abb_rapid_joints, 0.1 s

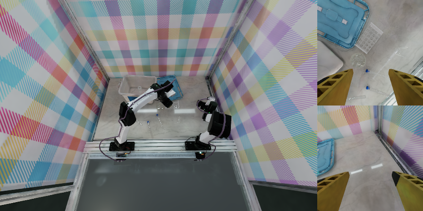R joints -22 88 23 39 -11 3, 366 -419 86, 88 -15 -45, -23 -96 -13, 93. L joints -49 121 119 -69 1 2, 321 -56 178, 21 -26 -94, -78 -63 0, 72. Camera -173 -3 963, 51 1 -86, -1 -100 -2
T_ROB_R: MoveAbsJ [-22.0,87.8,23.0,38.6,-11.2,3.2], vmax, fine, tool0;
T_ROB_R: g_MoveTo 93.0;
T_ROB_L: MoveAbsJ [-48.7,121.0,119.3,-68.7,0.8,2.0], vmax, fine, tool0;
T_ROB_L: g_MoveTo 71.9;

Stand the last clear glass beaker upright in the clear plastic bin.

T_ROB_L: MoveAbsJ [-58.6,128.3,127.7,-74.8,-1.6,-5.5], vmax, fine, tool0;
T_ROB_L: g_MoveTo 72.1;
